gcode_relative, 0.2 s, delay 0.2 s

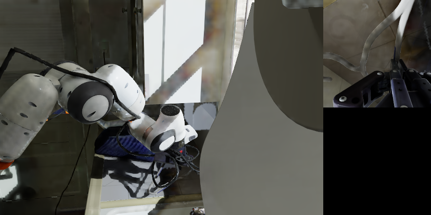R 640 396 70, 23 37 -90, -82 57 2, 6. Camera 291 -663 693, 23 92 -30, 97 -25 0

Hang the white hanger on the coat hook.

G91 G1 X-16.3 Y-20.9 Z3.9 A2.4 B-1.3 C-0.9 S0.4
